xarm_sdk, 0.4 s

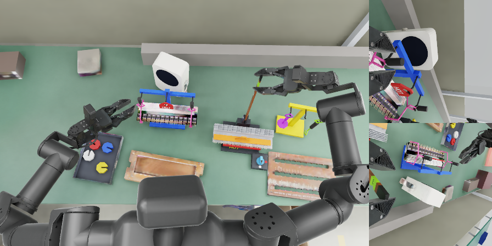R 558 -304 359, 29 79 -54, 93 -11 34, 46. L 513 184 223, 64 -74 -20, -76 -66 2, 31. Camera 0 -30 1278, 38 -1 -92, 1 -100 1
right.set_servo_cartesian([557.6, -304.0, 359.2, 147.6, -50.2, 109.4])
right.set_gripper_position(362)
left.set_servo_cartesian([512.9, 184.4, 223.1, 173.8, -78.3, -42.9])
left.set_gripper_position(243)

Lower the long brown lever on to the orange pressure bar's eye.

right.set_servo_cartesian([493.3, -297.8, 359.9, 138.6, -46.7, 116.5])
right.set_gripper_position(365)
left.set_servo_cartesian([512.9, 184.4, 223.1, 173.6, -78.3, -42.8])
left.set_gripper_position(249)
